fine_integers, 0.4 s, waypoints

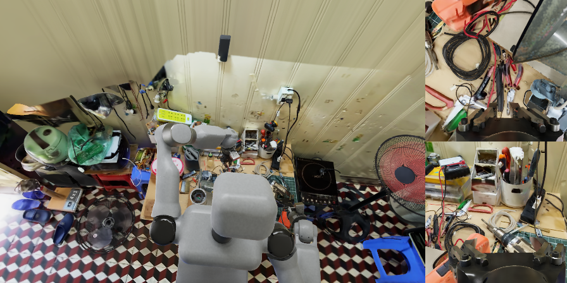R 290 -320 171, 76 23 -60, 27 -96 -3, 88. L 427 -33 135, -13 -8 -99, -56 83 0, 19. Camera -97 41 1416, 47 2 -88, 9 -100 2
28993,-32007,17139,-26681,-3393,-13175,8772,42668,-3269,13501,8695,-28649,612,1874

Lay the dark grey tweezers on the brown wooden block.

28993,-32007,17138,-26681,-3393,-13175,8780,42278,-3635,9331,8097,-28610,618,1780
